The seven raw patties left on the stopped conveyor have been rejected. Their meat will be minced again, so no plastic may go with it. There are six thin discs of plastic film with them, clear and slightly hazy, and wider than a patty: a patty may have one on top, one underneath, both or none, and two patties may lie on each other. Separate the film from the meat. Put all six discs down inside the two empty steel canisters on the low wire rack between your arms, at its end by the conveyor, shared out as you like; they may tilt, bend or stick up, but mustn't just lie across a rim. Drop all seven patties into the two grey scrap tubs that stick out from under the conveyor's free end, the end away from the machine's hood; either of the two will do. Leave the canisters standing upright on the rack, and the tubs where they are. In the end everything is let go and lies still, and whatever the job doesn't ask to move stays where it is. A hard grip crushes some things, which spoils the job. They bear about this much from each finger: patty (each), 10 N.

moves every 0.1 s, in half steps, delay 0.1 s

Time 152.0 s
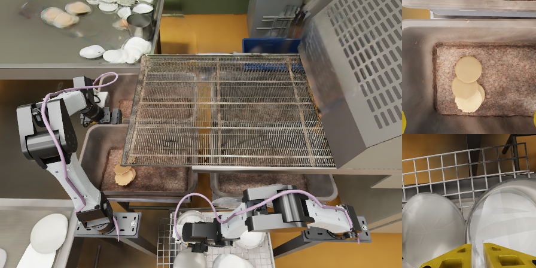C557 R479749289448586500502501600008 L391702395499595532600500503093

R475524517501510507500
R471522520501508507500
R470522522501508507500
R471518520501508507500
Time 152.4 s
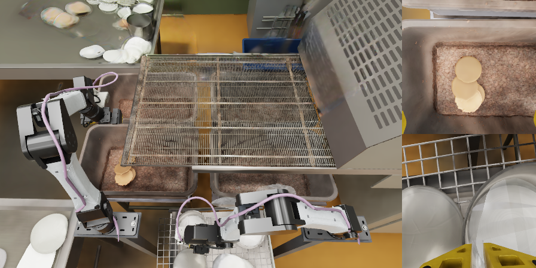C557 R480756289449586500502501600008 L391702395499595532600500503093

R473514521501506507500
R471502520501506507500
R478502519503506503500
R483502519501506503528
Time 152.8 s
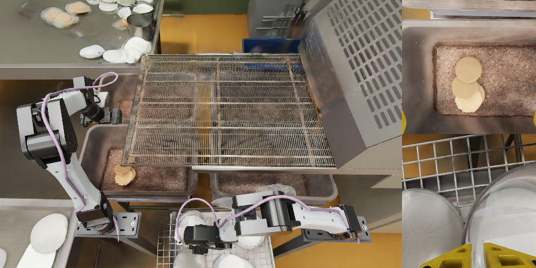C557 R478758289447585500502501600008 L391702395499595532600500503093

R485500519501506503528
R483498519501506503516
R483494519501506503500
R480490515500506504500
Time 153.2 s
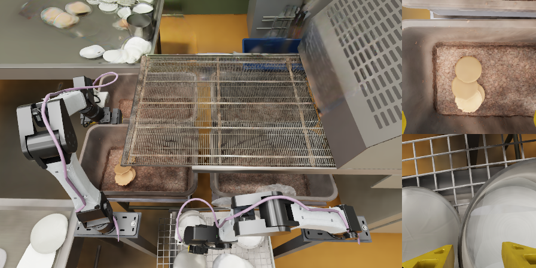C557 R478759290447585501503501600036 L391702395499595532600500503093

R485490513501504503500
R492494507
R498496505
R498496505
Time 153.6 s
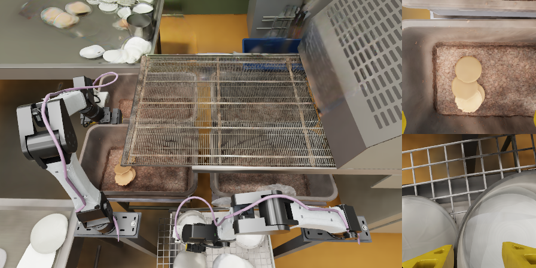C557 R476758291446584501504501600036 L391702395499595532600500503093

R498496504
R498496504
R498496504
R498496504
R498498504
R498496504
R498496504
R498496504
R498496504
R498498504
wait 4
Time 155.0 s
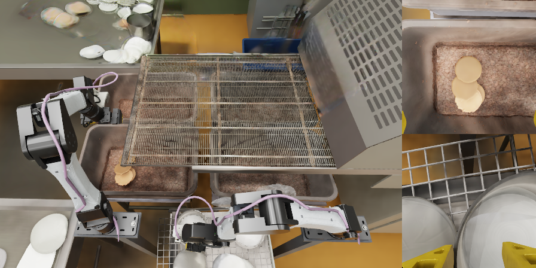C557 R476758292447585502505500600036 L391702395499595532600500503093

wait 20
R499484497
R501470498
R504430500501500498506
R506394501499500497506
R523366504497500488531
R539358506496498479528
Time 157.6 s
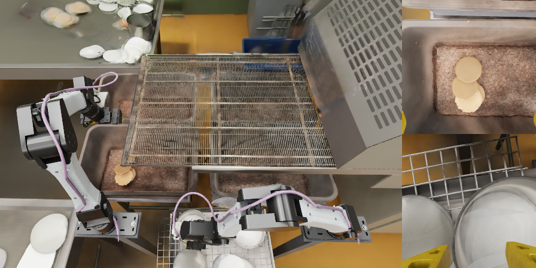C557 R478745293452588504506499600056 L391702395499595532600500503093

R546376505495498478531
R540396503493496481519
R528432495493494486515
R511450490494492493507
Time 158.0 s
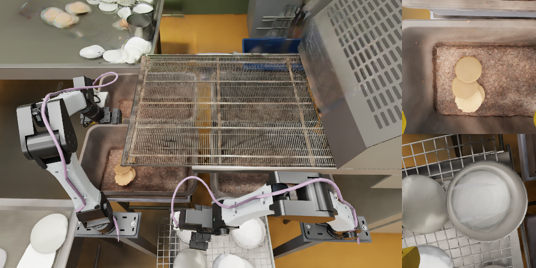C557 R487727297467594505509498600090 L391702395499595532600500503093

R496466485495492502500
R490476482494492504500
R490484482494494504500
R490486482494494504500
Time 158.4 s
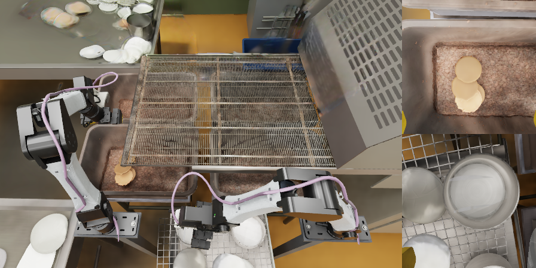C557 R488725297468595505508497600093 L391702395499595532600500503093

R490486482494494504500
R490486482494494504500
R491488485494494504500
R494490489497496503500
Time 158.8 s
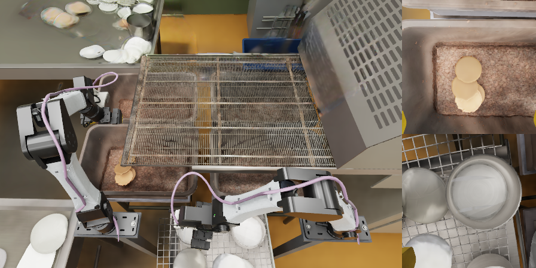C557 R487724297467594503507499600093 L391702395499595532600500503093

R498494490
R499498493
hold
hold
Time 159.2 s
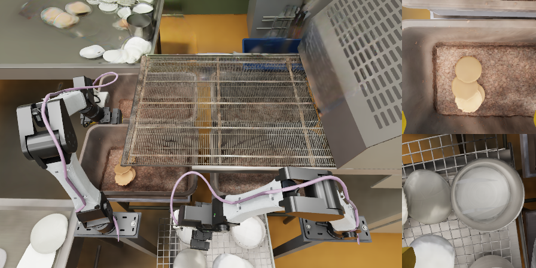C557 R486723296466594502507500600093 L391702395499595532600500503094

hold
hold
hold
hold
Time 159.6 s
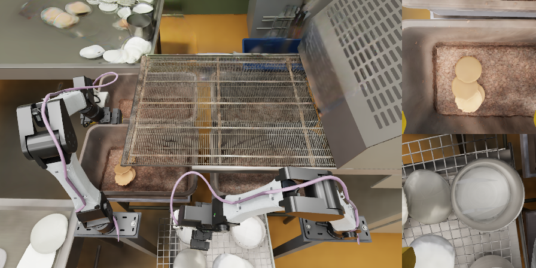C557 R486723296466594502507500600093 L391702395499595532600500503094

hold
hold
hold
hold
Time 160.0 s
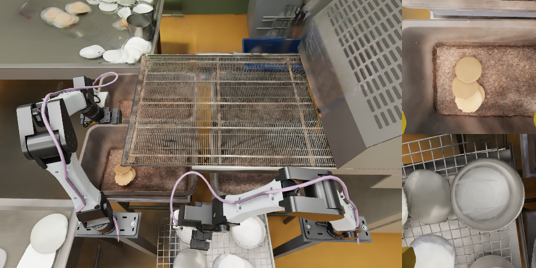C557 R486723296466594502507500600093 L391702395499595532600500503094

hold
hold
hold
hold
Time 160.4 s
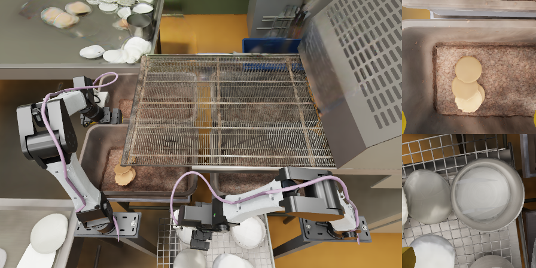C557 R486723296466594502507500600093 L391702395499595532600500503094

done
